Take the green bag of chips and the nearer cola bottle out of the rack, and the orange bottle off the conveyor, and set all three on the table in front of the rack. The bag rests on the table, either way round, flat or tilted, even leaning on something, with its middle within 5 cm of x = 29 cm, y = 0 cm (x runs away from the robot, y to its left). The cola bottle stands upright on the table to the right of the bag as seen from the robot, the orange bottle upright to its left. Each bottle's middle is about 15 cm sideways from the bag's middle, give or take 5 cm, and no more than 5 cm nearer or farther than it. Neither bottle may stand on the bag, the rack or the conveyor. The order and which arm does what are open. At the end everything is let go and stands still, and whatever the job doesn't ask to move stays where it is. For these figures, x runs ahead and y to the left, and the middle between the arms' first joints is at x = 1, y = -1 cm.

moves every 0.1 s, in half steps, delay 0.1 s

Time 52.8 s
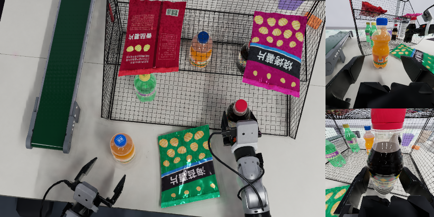C572 R548806348491524597600500510057e557799259 L469811314553504585585499447081e440802230

R508468500509500502490
R503472503509500502490
R504474505508500500490
R504474505508500500490
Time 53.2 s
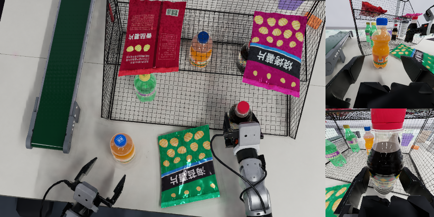C572 R548805347490524597599500510057e557799258 L469811314553504585585499447081e440802230

R504474505508500500490
R504472507511500501490
R504472507511502501490
R504472507511502501490
R506474507508502500490
